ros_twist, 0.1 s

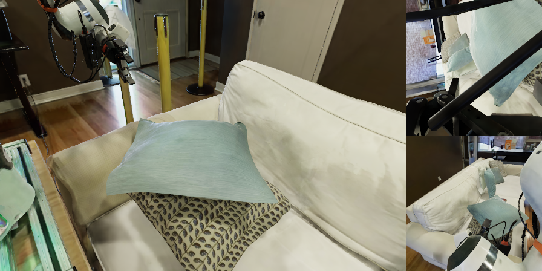R 435 245 573, -1 -95 -32, 11 32 -94, 89. Camera 115 -486 848, 56 61 -56, 76 -65 5

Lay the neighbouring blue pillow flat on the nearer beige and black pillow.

finished: true
